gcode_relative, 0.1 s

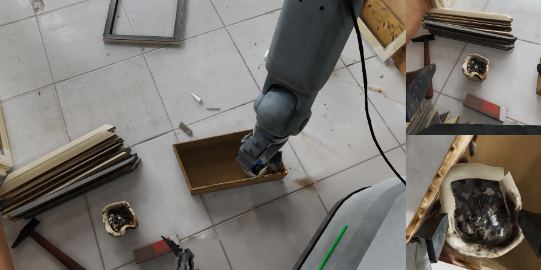R 265 -148 45, 0 0 -100, 100 -9 0, 69. L 315 210 256, 83 -13 -55, -16 -99 -1, 101. Camera 219 147 864, 23 -30 -93, -78 -62 0

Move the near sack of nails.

T1 G91 G1 X0.0 Y0.0 Z0.0 A0.0 B0.0 C0.0 S33.9
